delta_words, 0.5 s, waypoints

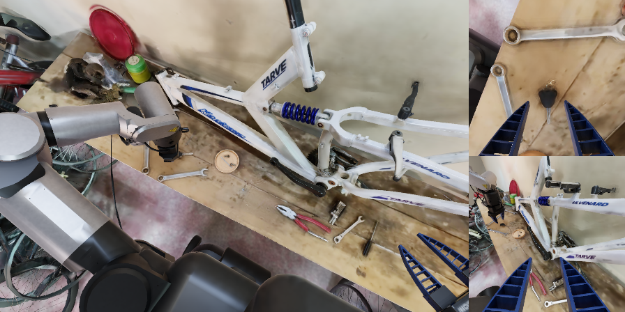R 335 463 -28, -42 42 80, 89 0 46, 41. L -212 760 263, -13 99 -1, -8 0 100, 52. Camera 809, 0 95 31, 100 0 0

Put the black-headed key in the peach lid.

R right 0 close 1 L left 1 down 29 near 2 ccw 1 close 5
